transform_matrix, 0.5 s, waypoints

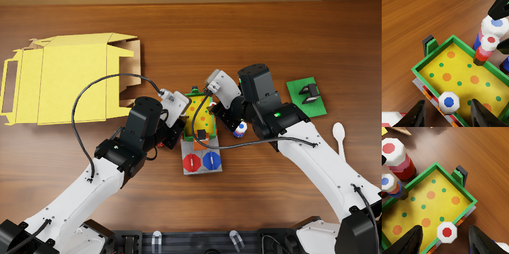R 337 -44 157, 43 51 -75, 77 -63 2, 41. L 313 50 144, 60 -49 -64, -64 -77 0, 41. Camera 28 21 917, 31 0 -95, -1 -100 0
right matrix: 0.465 0.774 0.430 0.337 0.585 -0.633 0.507 -0.044 0.665 0.016 -0.747 0.157; gripper: 0.041
left matrix: 0.490 -0.636 0.596 0.313 -0.408 -0.772 -0.488 0.050 0.770 -0.004 -0.638 0.144; gripper: 0.041

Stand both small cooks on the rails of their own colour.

right matrix: 0.485 0.770 0.415 0.337 0.588 -0.638 0.498 -0.045 0.648 0.003 -0.762 0.136; gripper: 0.040
left matrix: 0.495 -0.636 0.593 0.315 -0.409 -0.772 -0.486 0.048 0.767 -0.002 -0.642 0.132; gripper: 0.040
